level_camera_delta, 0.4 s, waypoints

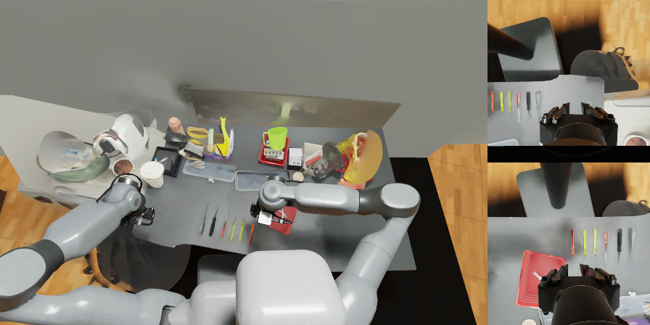R 70 1229 296, -9 100 1, -98 -9 19, 28. L -347 1145 272, 0 100 1, -98 0 19, 28. Camera 1386, 1 92 40, 100 -1 0

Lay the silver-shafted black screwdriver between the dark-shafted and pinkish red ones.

R608427498500501494501 L500500500500500500501
